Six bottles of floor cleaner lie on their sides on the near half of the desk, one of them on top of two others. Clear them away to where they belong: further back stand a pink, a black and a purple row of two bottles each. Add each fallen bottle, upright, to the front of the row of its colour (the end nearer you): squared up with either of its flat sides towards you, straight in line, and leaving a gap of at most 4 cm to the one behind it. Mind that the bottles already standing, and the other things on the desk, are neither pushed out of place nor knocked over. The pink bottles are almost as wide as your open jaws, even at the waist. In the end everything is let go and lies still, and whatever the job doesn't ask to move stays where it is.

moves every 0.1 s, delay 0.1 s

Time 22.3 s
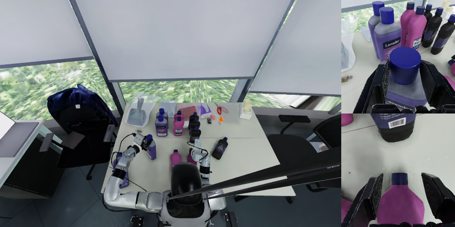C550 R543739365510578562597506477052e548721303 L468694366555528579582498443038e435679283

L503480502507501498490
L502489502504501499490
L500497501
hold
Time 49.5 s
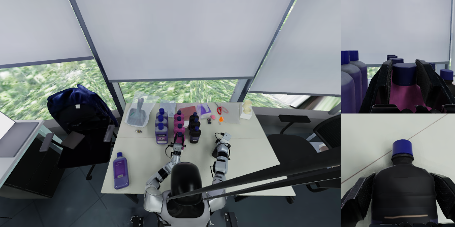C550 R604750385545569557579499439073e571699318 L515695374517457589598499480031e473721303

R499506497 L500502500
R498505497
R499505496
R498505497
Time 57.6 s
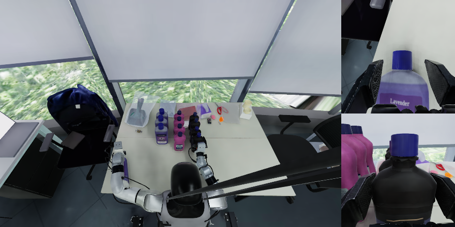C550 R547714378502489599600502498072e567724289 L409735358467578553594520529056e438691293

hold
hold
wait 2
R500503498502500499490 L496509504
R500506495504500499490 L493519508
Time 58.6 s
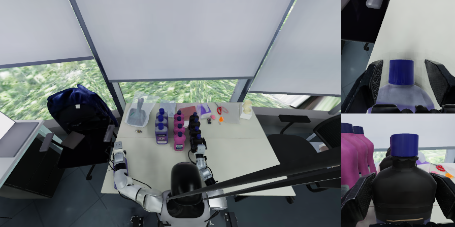C550 R547716376502484599600502498072e566725287 L406744363469578555594517529056e442695300

R500505500 L491518501497500502500
R500505500 L492510497497500503500
R500505500498500499514 L497505496497501502500
R500505500498500499512 L501503499
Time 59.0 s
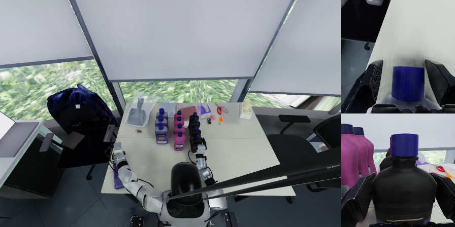C550 R547715376502483599600503498074e566725287 L403747363467577554593519530056e445696305

R500506500497500499509 L502503499
R500508500496500499500 L502503500
R500506500497500499500 L502501501
R501505500
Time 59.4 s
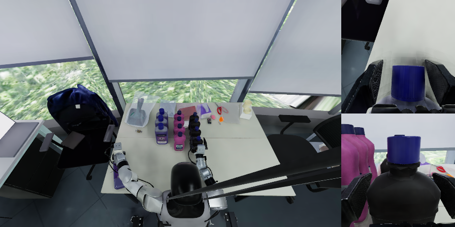C550 R546716376502484599600502499083e566725287 L404748363467578553594519529056e445696305

R501503499
R501502500 L501500500500500500460
L501500501500500500460
L500500500500500500460
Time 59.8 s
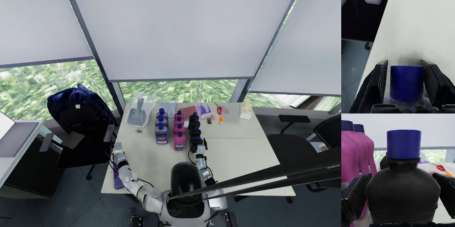C550 R547717376502485599600501498083e566725287 L404748363467578553594520528038e446696305

L500500500501500500462
L500500500501500500462
L500500500501500500462
hold
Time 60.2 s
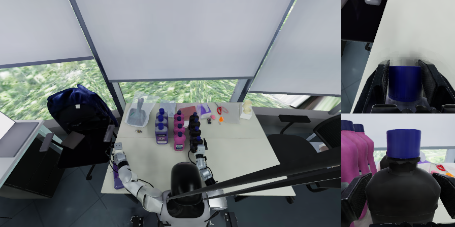C550 R547717376502485599600501498083e566725287 L404748363467578553594520528038e445696305

hold
R500500493
R500500487
R499498473
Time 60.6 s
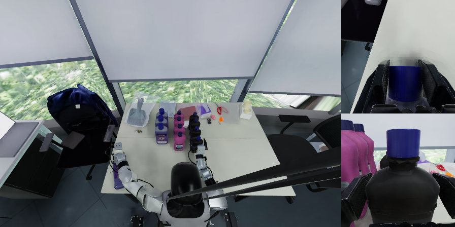C550 R547717375502486599600501498083e567725284 L404748363467578554594520528038e445696305

R499496463
R498494459 L499496499
R497491462 L499493499501499500490
R497492474 L499480499504498501490
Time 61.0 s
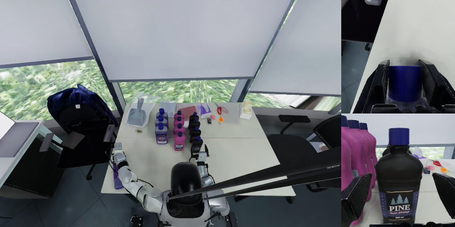C550 R547718362502487599600501498083e569725275 L404748363467578554594520528038e444696302

R498493484 L498467500508498503490
R498496493 L499450504513498504490
R499498496 L503437510517499504490
R499499497 L502428511520498504490
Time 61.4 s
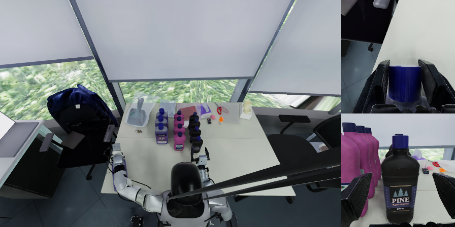C550 R546716358501486599600501499083e570724271 L403739359463574557592521533038e439694294

R500500498 L504424513522499504490
R500500498 L503419513525498504490
R500501498 L503417512526498505490
L503415511529498505490
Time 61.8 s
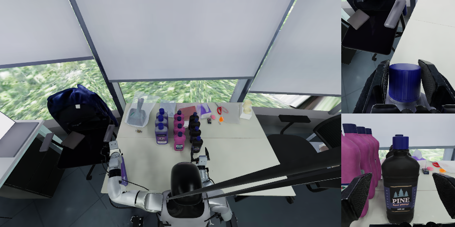C550 R546716358501486599600501499083e570724271 L403721358458562566590519539038e435689286

L503413512531499505490
L503417511533499506490e498505485
L502420510535500507490e500513488
L500427507535500509490
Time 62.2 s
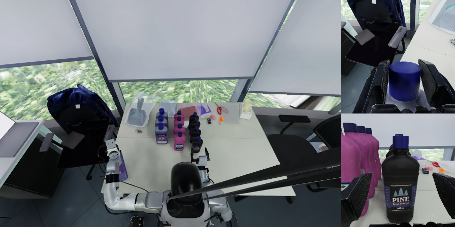C550 R546716358501485599600501499083e570724270 L405704359456542579589511544038e435689279

L498436502533499511490
L499443501533499511490
L501444501534500512490
L501449500532501512490
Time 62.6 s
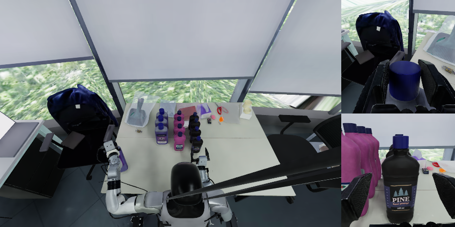C550 R546716358501485599600501499083e570724270 L404695359452515586587504548038e436697275

L502453498531501512490
L503459498527501512490
L504462498525501510490
L503464499519501509490
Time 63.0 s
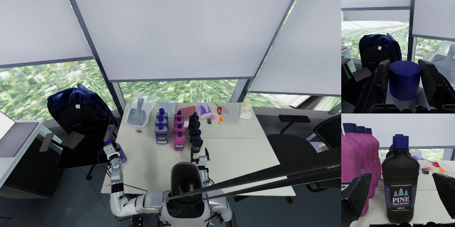C550 R546716358501485599600501499083e570724270 L404692358451493587587500549038e438703274

L502465498515501507490
L503466498512501507490
L503466498512501506490
L503466498511501506490
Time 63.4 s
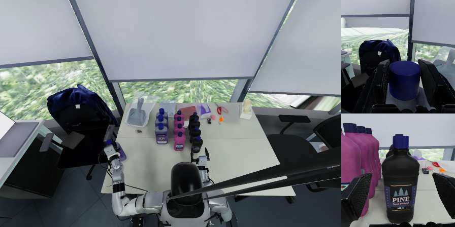C550 R546716358501485599600501499083e570724270 L404692358451489587587499549038e439705275

L503466498511501505490
L503469498510501504490
L502477498507500504490
L502487499504500502490
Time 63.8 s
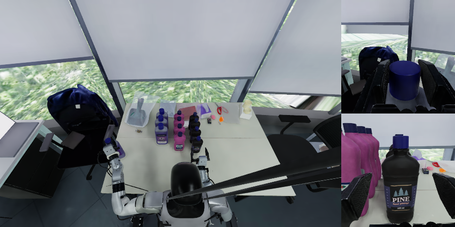C550 R546716358501485599600501499083e570724270 L405684358453480586588498548038e439705275

L500497500
hold
hold
hold
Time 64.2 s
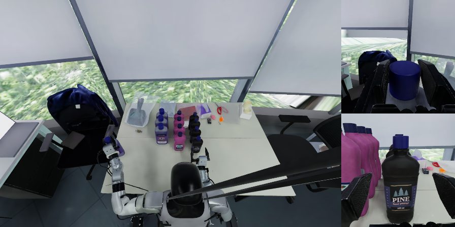C550 R546716358501485599600501499083e570724270 L405683358453478585588499548038e439705276

hold
L495504504498500498490
L490506507496500496490
L484510511494501493490
L483514513492501491490
L487513510494501492490
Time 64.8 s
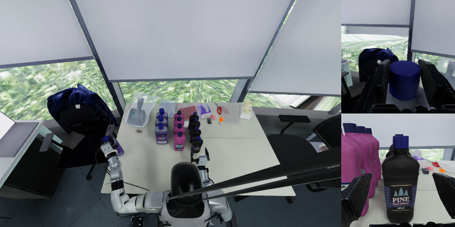C550 R546716358501485599600501499083e570724270 L400684361452484586587496548038e438703278

L492510506495501495490
L498507503497501497490
L500504502
L502501502
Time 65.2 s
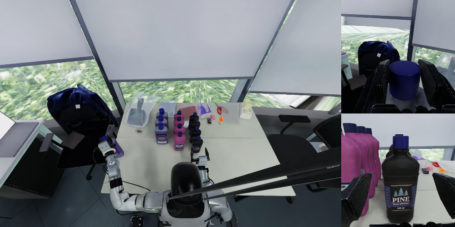C550 R546716358501485599600501499083e570724270 L398687362451490586587494549038e438702280

L502501502
L501501502500501499518
L501501501500501499518
L501501501500501500516
L498528502491500496500
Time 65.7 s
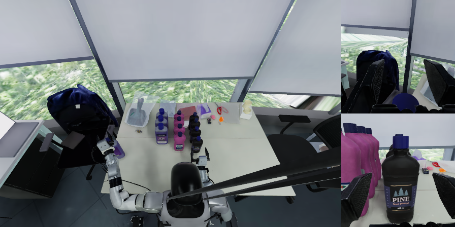C550 R546716358501485599600501499083e570724270 L399679362452480586588493547055e438701281

L498529502491500496500
L498520501494499497500
L499511500497500498500
L498512502
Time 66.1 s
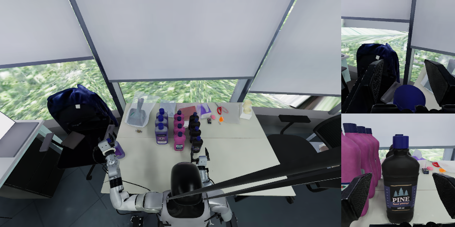C550 R546716358501485599600501499083e570724270 L399685363452488587588494548055e438702281

L498516505
L498519507
L499518507
L499512505
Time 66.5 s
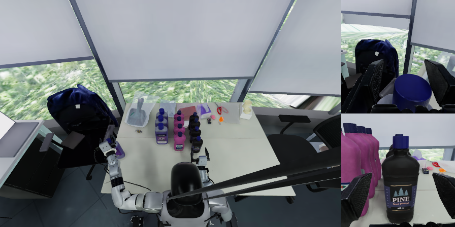C550 R546716358501485599600501499083e570724270 L398692364452490587587492548055e439704282

L500506504
L501501502
L501499501
L501498501
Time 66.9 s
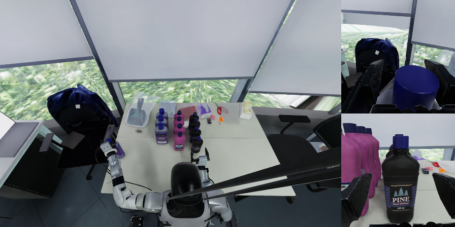C550 R546716358501485599600501499083e570724270 L398694365451490587587492548055e440705283

L501498501
L501497501500500502460
L502498501500500501460
L500499500500499501460
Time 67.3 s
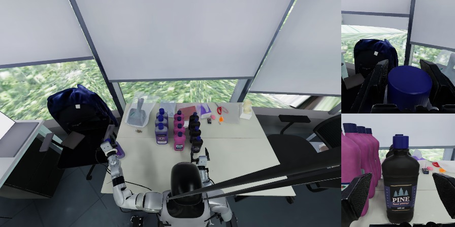C550 R546716358501485599600501499083e570724270 L398694366453489587588493547039e440705283

L499499500500499500461
L499499500500499500461
L499499499500499500461
hold
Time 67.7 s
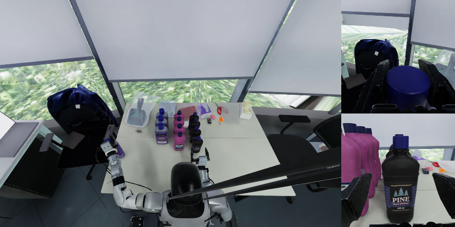C550 R546716358501485599600501499083e570724270 L398694366452489587588493548039e440705284

hold
hold
hold
L500495500
L500491500501500501490
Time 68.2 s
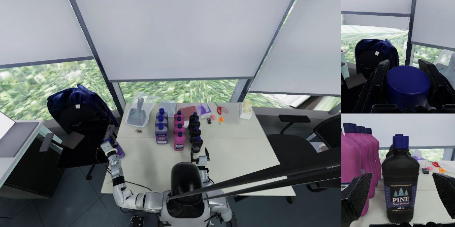C550 R546716358501485599600501499083e570724270 L398694366452490587588494548039e440705283

L500480499502500501490
L500469499504500501490
L508460500506502502490
L517451502509503503490
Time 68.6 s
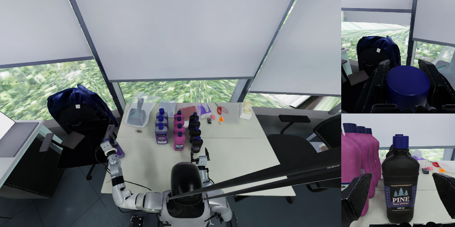C550 R546716358501485599600501499083e570724270 L397694365450496586587495550038e439703283

L536450505512506505490
L550453507513508505490
L564465508511510504490
L572475510509511502490
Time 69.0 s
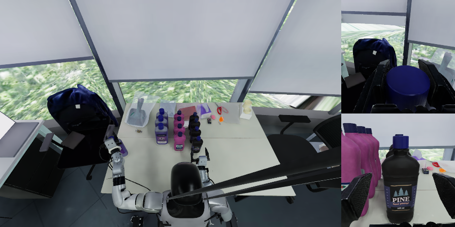C550 R546716358501485599600501499083e570724270 L411687367455492589589496545038e439703283

L576479510508512502490
L577479510509512502490
L576476509510512502490e511511521
L576478509509512501490e515512526
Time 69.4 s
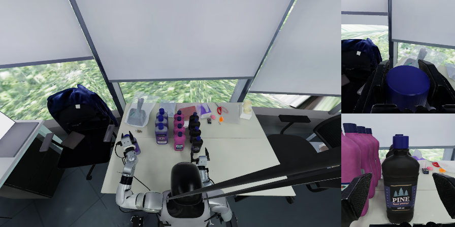C550 R546716358501485599600501499083e570724270 L436688371467491594594496533038e442707286

L575478508508511502490
L575480507508511502490
L572482507508510502490
L570484507507509501490
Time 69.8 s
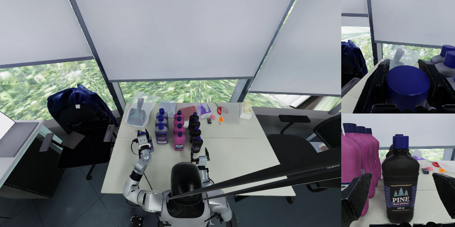C550 R546716358501485599600501499083e570724270 L461687375479490597598497521038e448711296

L560485506507507501490
L552485505507505500490
L536490503506503500490
L525494502506502499490
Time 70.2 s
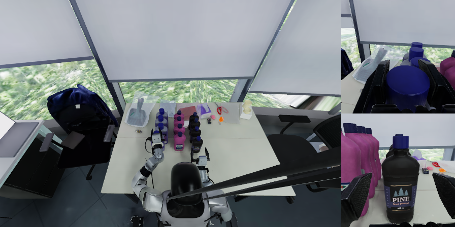C550 R546716358501485599600501499083e570724270 L479689378485490598599498515038e455713303

L514493500507501499490
L508490500509501498490
L506485499509501498490
L506481499509501497490
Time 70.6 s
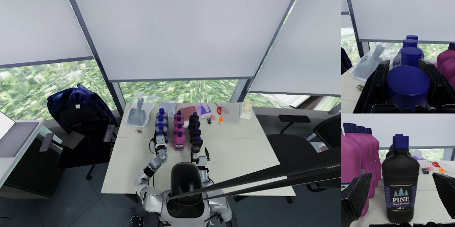C550 R546716358501485599600501499083e570724270 L481693378484491598599500516038e458714303

L507479499508502497490
L507479499508502497490
L507479499508503497490
L506479499508503497490
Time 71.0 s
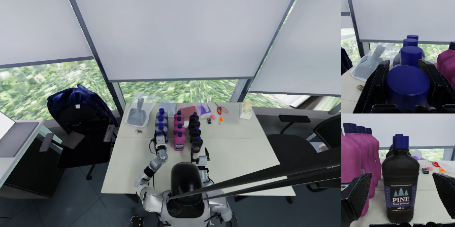C550 R546716358501485599600501499083e570724270 L481693378484490598599500516038e458715303

L505481499507502497490
L503486499505501498490
L502492499
L500497499
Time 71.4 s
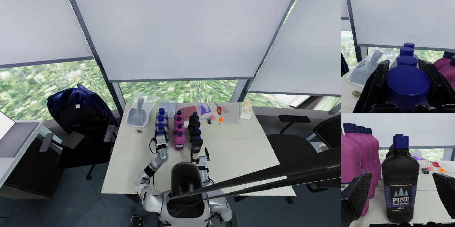C550 R546716358501485599600501499083e570724270 L482689378485484598599497514038e458714304

hold
hold
hold
hold
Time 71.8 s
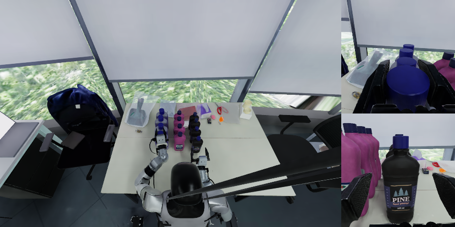C550 R546716358501485599600501499083e570724270 L482688378485484598599496514038e458714304

hold
L499505502497500501490
L498510503494500501490
L498515504492500501490
L499519503492500501490
L499517502494500501490
L499516501496500501490
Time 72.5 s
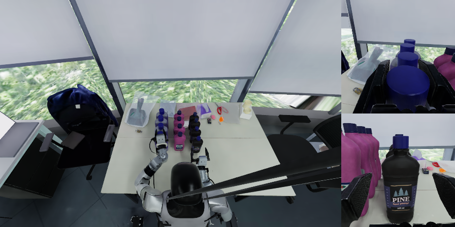C550 R546716358501485599600501499083e570724270 L482692378485489598599498515038e458714304

L500512501497500501490
L501508501
L501505500
L502505500
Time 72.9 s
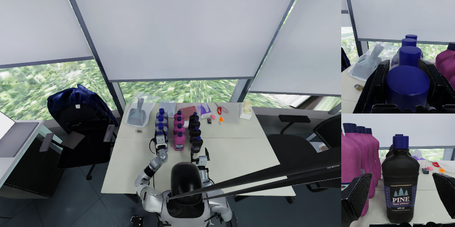C550 R546716358501485599600501499083e570724270 L481694378485491598599498515038e458715304

L502505500498501500526
L501505501498501500526
L501506501498501501522
L500519502493500503505
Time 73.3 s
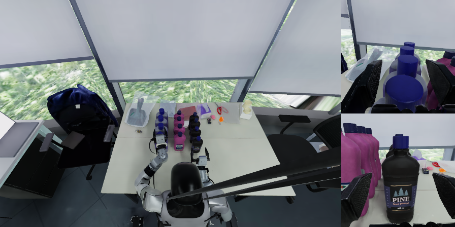C550 R546716358501485599600501499083e570724270 L482690378485486598599495514063e458714304

L499517501494500503500
L500512500496500501500
L501507500
L501504500
